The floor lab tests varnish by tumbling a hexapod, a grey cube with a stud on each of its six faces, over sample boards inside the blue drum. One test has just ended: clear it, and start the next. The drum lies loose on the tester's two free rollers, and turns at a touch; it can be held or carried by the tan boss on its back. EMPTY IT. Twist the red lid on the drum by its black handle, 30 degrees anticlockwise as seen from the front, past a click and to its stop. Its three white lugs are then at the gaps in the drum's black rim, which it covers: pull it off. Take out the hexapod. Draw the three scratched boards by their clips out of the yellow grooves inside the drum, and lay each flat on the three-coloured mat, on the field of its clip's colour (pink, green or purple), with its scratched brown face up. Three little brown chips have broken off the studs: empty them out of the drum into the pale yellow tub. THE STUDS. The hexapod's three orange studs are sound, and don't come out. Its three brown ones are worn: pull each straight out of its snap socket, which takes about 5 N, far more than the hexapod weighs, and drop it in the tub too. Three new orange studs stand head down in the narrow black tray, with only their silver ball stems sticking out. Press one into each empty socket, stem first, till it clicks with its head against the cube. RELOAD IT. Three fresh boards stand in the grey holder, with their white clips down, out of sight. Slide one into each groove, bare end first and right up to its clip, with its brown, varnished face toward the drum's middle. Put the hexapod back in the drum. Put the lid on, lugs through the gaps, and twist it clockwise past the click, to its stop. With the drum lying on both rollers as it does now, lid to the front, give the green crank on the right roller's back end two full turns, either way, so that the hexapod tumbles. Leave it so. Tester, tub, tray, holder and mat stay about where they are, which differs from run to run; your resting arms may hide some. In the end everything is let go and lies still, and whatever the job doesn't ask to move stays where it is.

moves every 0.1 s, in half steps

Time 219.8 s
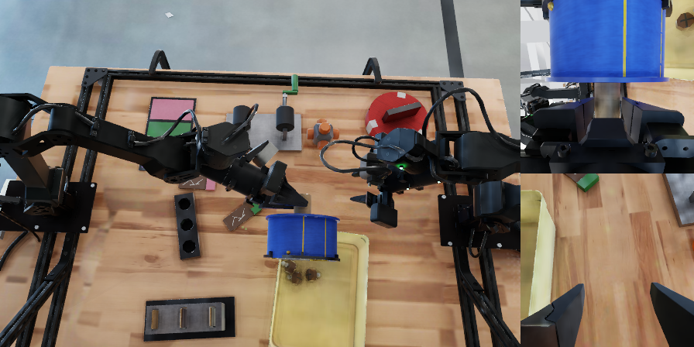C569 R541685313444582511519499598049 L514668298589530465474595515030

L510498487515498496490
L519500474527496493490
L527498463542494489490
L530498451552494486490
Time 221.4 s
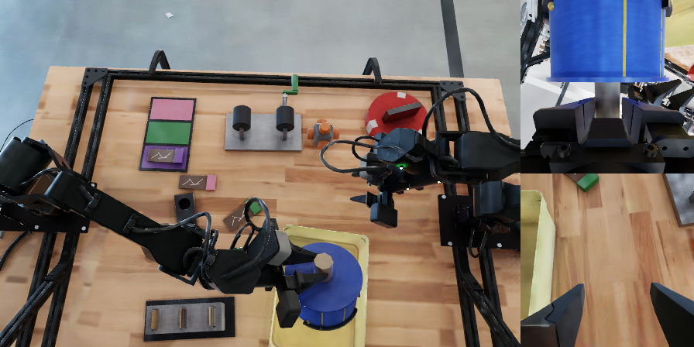C569 R541685313444582511519499598049 L521665270595530506482540590030

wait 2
L499500524492496499490
L497498584472486494490
L490494646453474488490
L475492678444468483490
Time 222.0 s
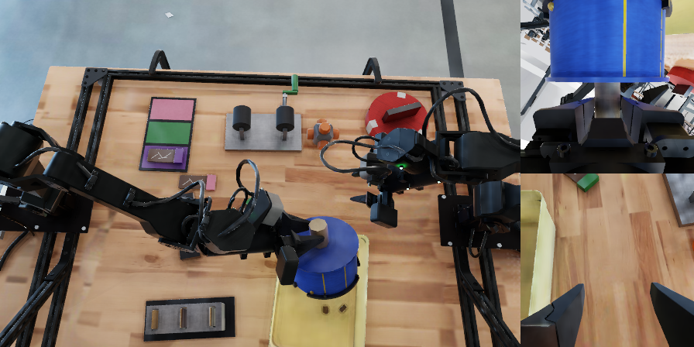C569 R541685313444582511519499598049 L519664290596526512474560576030

L463492663448472481490
L468498609465482488490
L485498542485492494490
L496498503
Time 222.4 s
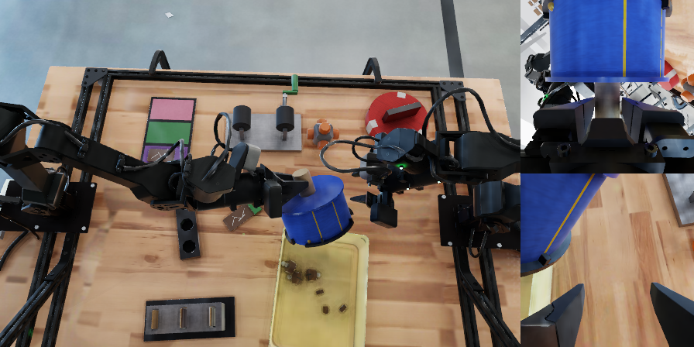C569 R541685313444582511519499598049 L514663308596522519472576559030

hold
hold
hold
L501502506498500500490
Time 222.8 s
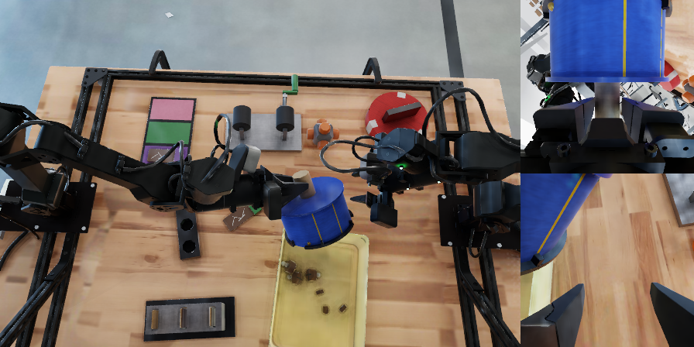C569 R541685313444582511519499598049 L514663308596522518472576559030

L503504523490498499490
L507506543480496495490
L506512563469496494490
L506514583461494493490
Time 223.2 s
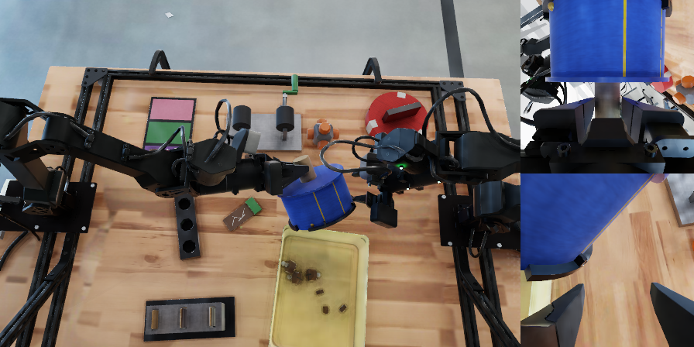C569 R541685313444582511519499598049 L515664318596521518473585545030

L502516599455492492490
L494516608451490492490
L485518617445490491490
L476516622443490489490
